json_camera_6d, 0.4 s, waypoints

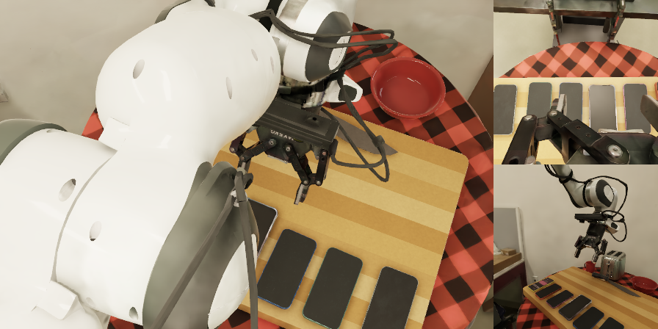R 34 42 935, -23 85 47, -91 -35 20, 88. Camera 1146, 0 -48 -88
{"arm": {"position": [0.034, 0.042, 0.935], "rotation": [-0.336, 0.383, -0.860, -0.913, -0.355, 0.199], "gripper": 0.088}}

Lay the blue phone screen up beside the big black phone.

{"arm": {"position": [0.036, 0.041, 0.936], "rotation": [-0.330, 0.383, -0.863, -0.917, -0.347, 0.197], "gripper": 0.088}}
